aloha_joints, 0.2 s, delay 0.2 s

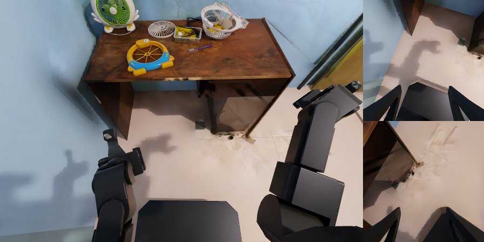R joints -15 1 -20 -98 11 -35 84, 518 -392 163, 35 -32 -88, -82 -55 -13, 64. L joints -23 5 -7 121 -10 23 -64, 374 206 125, 54 19 -82, 34 -94 1, 65. Torso joints 21. Base. Camera 219 24 622, 51 2 -86, 1 -100 -1
[-0.399, 0.085, -0.116, 2.117, -0.180, 0.395, -1.122, 0.65, -0.260, 0.009, -0.350, -1.702, 0.194, -0.612, 1.459, 0.64, 0.021, 0.000, 0.000, 0.000]

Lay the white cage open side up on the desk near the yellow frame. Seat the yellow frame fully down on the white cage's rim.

[-0.399, 0.085, -0.116, 2.117, -0.180, 0.395, -1.122, 0.65, -0.260, 0.009, -0.350, -1.703, 0.194, -0.612, 1.459, 0.64, 0.021, 0.020, 0.003, 0.000]
